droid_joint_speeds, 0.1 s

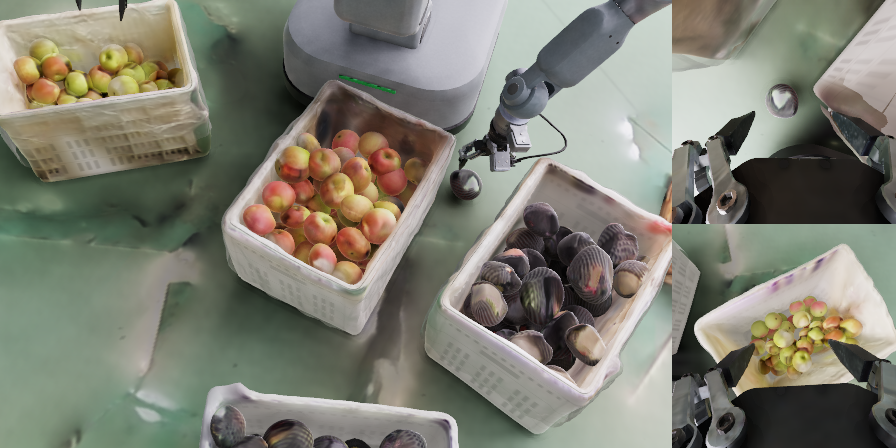R joints -55 -42 -41 106 95 0 -23, 235 -624 404, 39 -4 -92, 11 -99 9, 101. L joints 14 -1 76 -118 -131 13 -35, 163 345 164, 0 -12 -99, 45 -89 10, 100. Camera 1193 262 1496, -48 -13 -86, -33 94 4

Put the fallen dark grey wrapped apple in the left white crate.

[0.00, 0.00, 0.00, 0.00, 0.00, 0.00, 0.00, 0.00, 0.08, -0.16, 0.07, 0.11, -0.02, -0.15, 0.00, 0.01]
